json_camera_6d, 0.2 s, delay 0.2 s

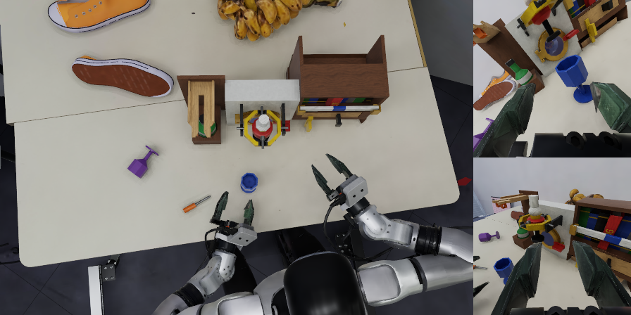R 192 14 917, -59 -77 24, 81 -58 11, 38. L 5 103 1028, 26 -93 25, 81 35 46, 68. Camera 1106, 0 -20 -98
{"right": {"position": [0.192, 0.014, 0.917], "rotation": [-0.052, -0.262, -0.964, 0.807, -0.580, 0.114], "gripper": 0.038}, "left": {"position": [0.005, 0.103, 1.028], "rotation": [0.519, -0.083, -0.851, 0.814, 0.351, 0.463], "gripper": 0.068}}

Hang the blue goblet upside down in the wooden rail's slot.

{"right": {"position": [0.192, 0.014, 0.917], "rotation": [-0.051, -0.264, -0.963, 0.806, -0.580, 0.116], "gripper": 0.039}, "left": {"position": [0.018, 0.110, 1.032], "rotation": [0.205, -0.176, -0.963, 0.959, 0.235, 0.162], "gripper": 0.069}}
